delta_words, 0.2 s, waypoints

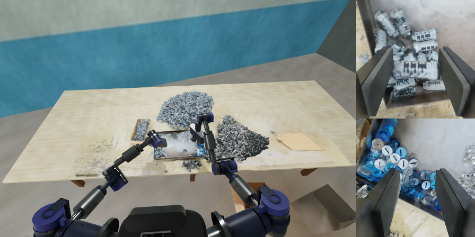R 129 1133 743, 0 100 1, -58 -1 82, 29. L -180 1165 719, 4 97 24, 99 -2 -12, 37. Camera 1252, -1 75 67, 100 2 0

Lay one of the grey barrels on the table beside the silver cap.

R left 3 tipaway 0 close 1 L left 14 down 1 near 28 ccw 8 close 3
